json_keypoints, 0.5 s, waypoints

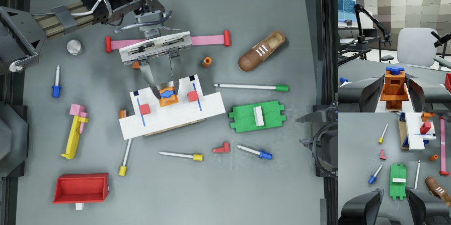R 25 -271 181, 5 51 -86, 97 18 16, 35. L 106 4 154, -97 -25 0, -25 97 3, 28. Camera 24 -4 714, 7 0 -100, 0 -100 -1
{"right": {"points": [18.3, -331.7, 283.7, -2.0, -275.5, 176.0, 51.5, -265.7, 185.1]}, "left": {"points": [222.0, 34.6, 153.7, 99.9, 27.5, 154.9, 111.9, -18.6, 153.6]}}

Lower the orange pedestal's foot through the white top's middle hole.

{"right": {"points": [18.4, -331.7, 283.5, -1.6, -275.6, 175.8, 51.3, -265.9, 184.9]}, "left": {"points": [224.1, 35.5, 139.7, 105.5, 14.7, 141.3, 110.6, -4.7, 140.5]}}
